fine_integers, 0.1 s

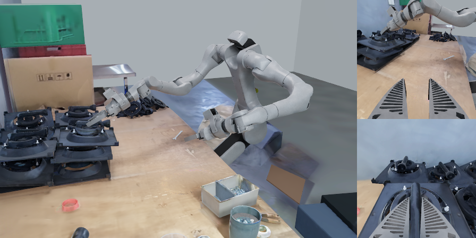R 836 -64 231, 88 0 -48, -5 -99 -10, 26. L 396 296 229, 33 -80 -50, -93 -37 -1, 59. Camera 967 1688 871, -32 -88 -34, -94 34 0
83592,-6387,23081,-26536,1397,-15647,2577,39565,29630,22853,19207,-13017,11203,5885

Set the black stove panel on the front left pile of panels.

83591,-6388,23078,-26536,1397,-15646,0,39572,29636,22849,19201,-13013,11209,6033
